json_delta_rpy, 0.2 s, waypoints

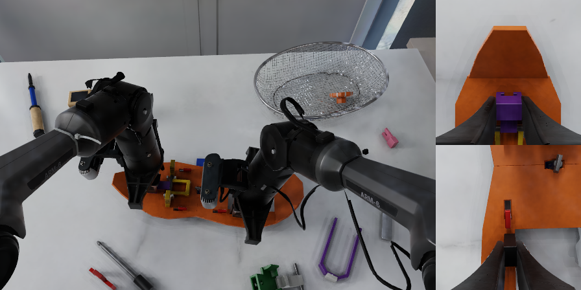R 344 -54 48, 2 25 -97, 100 -9 0, 10. L 400 108 61, 1 1 -100, 100 -10 1, 24. Camera 83 -6 643, 56 -2 -83, -3 -100 0

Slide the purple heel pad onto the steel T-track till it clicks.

{"right": {"position": {"x": 0.0, "y": -0.1, "z": 0.1}, "rotation": {"roll": 0.0, "pitch": 0.0, "yaw": -0.1}, "grip": 0.00}, "left": {"position": {"x": -0.9, "y": -10.5, "z": 1.8}, "rotation": {"roll": 0.2, "pitch": 0.2, "yaw": 0.0}, "grip": 0.00}}
